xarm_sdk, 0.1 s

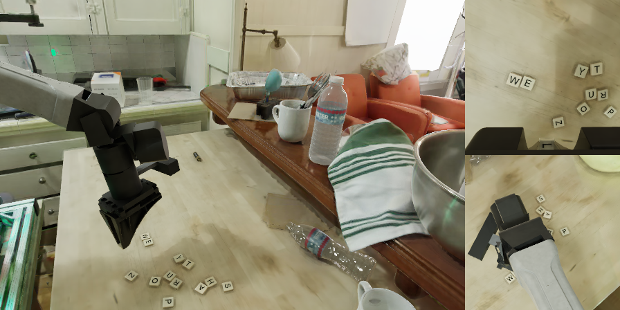R 284 -125 68, 15 -9 -98, 40 -90 14, 15. Camera 282 -590 482, 40 79 -46, 90 -44 4
arm.set_servo_cartesian([284.0, -125.0, 68.1, 171.9, -5.8, 24.9])
arm.set_gripper_position(171)

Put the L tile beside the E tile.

arm.set_servo_cartesian([291.0, -122.6, 63.2, 171.1, -2.8, 39.0])
arm.set_gripper_position(87)
